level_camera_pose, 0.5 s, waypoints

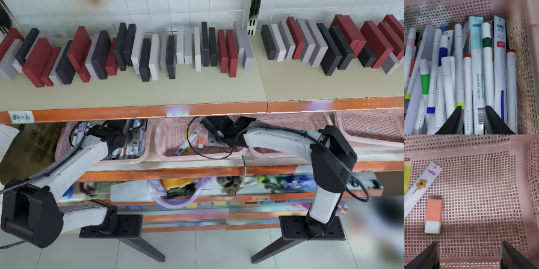R 55 758 487, -12 82 56, 99 12 3, 47. L -287 737 478, -17 80 58, 98 19 3, 18. Camera 867, -1 84 55, 100 1 0
R514690372488582556599512503047 L428684370483580558598519503018

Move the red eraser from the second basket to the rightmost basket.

R499698372501589546600500497046 L408690368479586545596526496017
